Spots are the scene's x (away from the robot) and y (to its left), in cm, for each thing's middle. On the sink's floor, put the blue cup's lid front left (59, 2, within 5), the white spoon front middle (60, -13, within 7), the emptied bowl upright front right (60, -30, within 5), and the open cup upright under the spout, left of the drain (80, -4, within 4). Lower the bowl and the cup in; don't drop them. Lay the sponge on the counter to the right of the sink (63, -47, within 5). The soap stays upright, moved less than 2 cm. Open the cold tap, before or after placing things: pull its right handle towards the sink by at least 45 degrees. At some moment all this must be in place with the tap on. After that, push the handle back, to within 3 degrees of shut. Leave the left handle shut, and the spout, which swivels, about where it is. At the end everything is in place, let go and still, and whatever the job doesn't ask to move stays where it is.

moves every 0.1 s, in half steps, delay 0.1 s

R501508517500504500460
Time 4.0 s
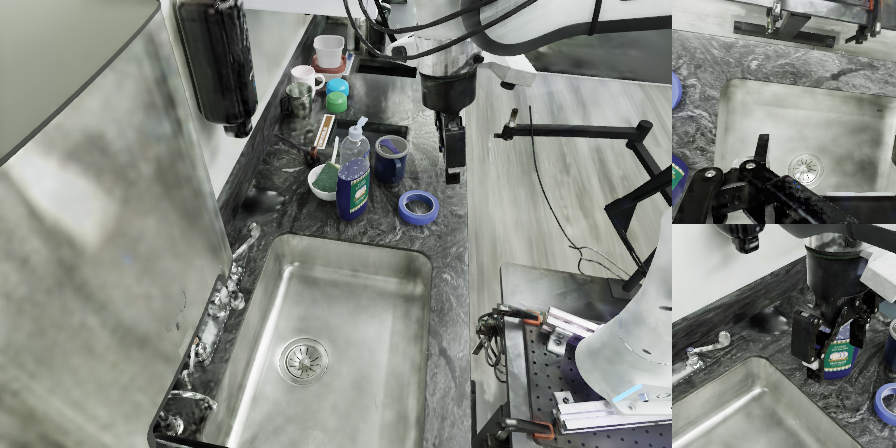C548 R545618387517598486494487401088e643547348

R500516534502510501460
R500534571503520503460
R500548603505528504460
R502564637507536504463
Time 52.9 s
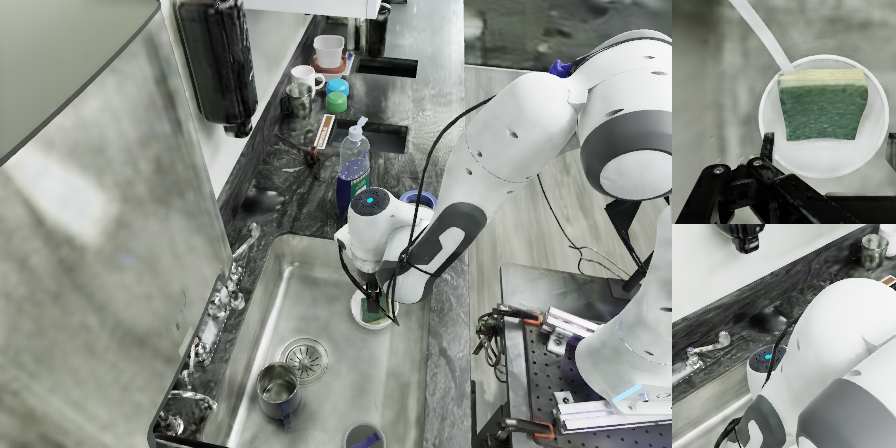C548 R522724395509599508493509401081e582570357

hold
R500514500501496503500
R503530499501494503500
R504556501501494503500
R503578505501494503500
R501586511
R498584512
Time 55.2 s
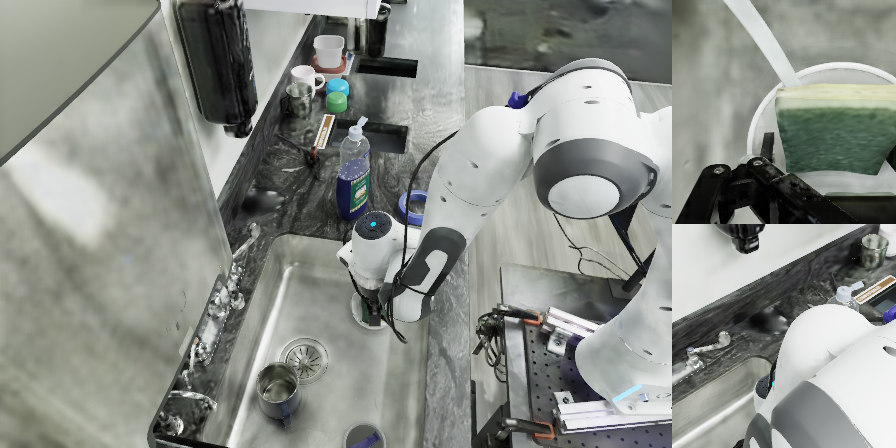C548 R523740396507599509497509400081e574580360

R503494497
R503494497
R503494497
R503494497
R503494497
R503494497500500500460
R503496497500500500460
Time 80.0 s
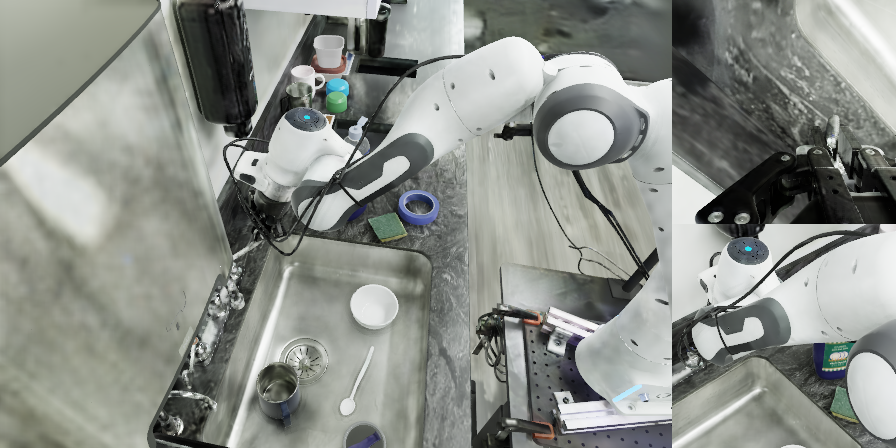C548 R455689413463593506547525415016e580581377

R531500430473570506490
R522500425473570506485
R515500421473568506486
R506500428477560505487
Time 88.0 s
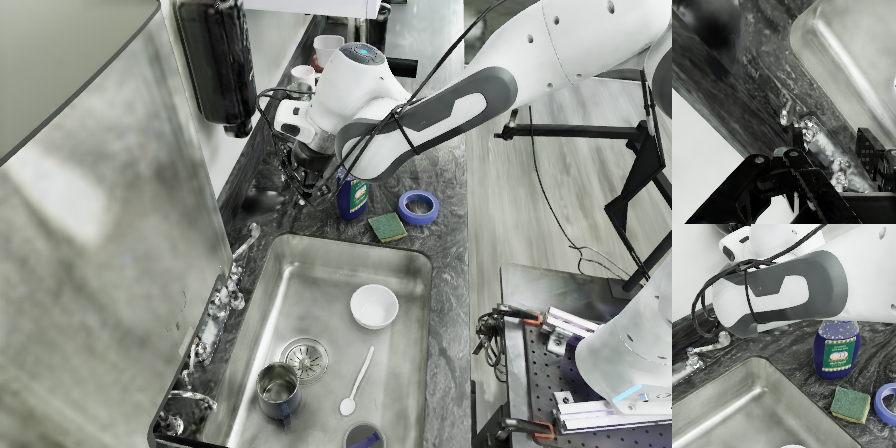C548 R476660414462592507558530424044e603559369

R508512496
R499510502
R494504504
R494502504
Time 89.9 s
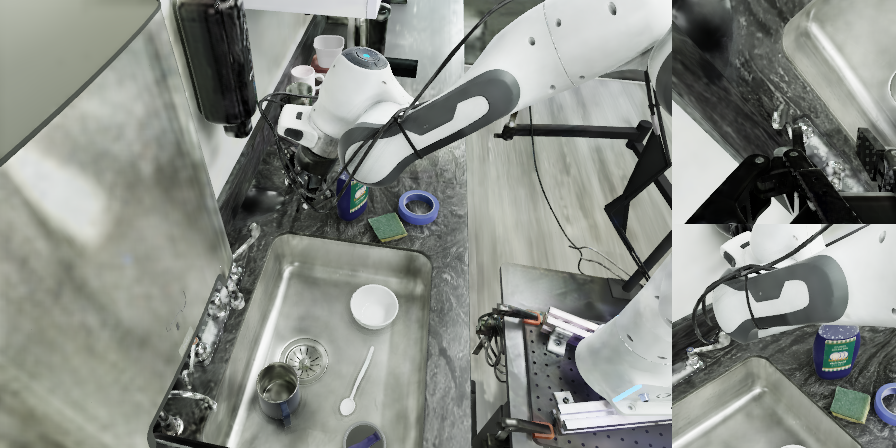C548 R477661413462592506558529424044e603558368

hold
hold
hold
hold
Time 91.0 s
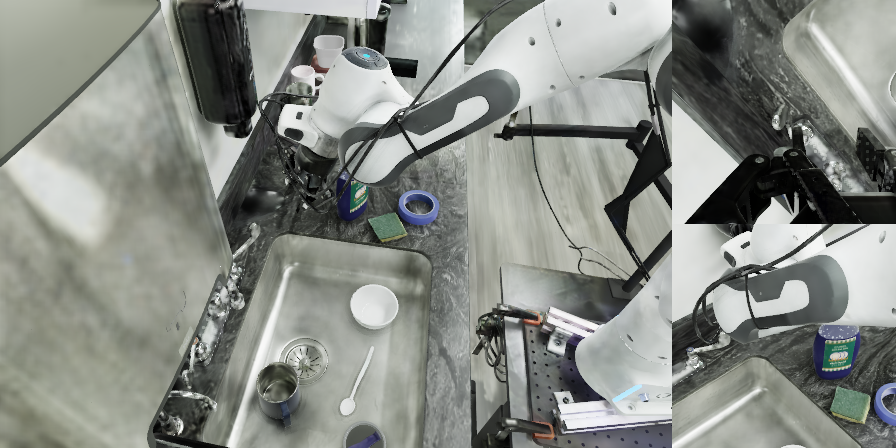C548 R477661413462592506558529424044e603558368

done
